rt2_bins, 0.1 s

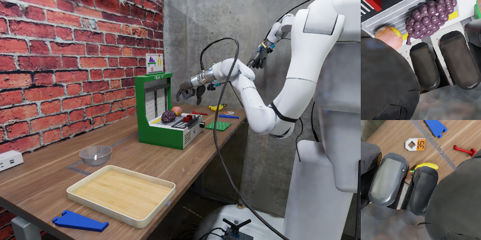R 319 -529 325, 30 49 -82, -27 87 42, 94, tips -33 -104 249, -34 -216 249, -3 -137 150, 18 -140 143, 34 -152 127. L 498 19 195, 24 -19 -95, 91 39 15, 87, tips -57 118 239, -59 218 238, -19 146 142, 0 150 132, 19 159 122. Camera 42 970 418, 45 -85 -28, -88 -47 0

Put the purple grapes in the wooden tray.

0 128 128 128 128 128 128 0 128 128 128 128 128 128 128 128 128 128 128 128 128 128 128 138 133 126 126 134 125 10 128 128 128 128 128 128 128 128 128 128 128 128 128 128 128
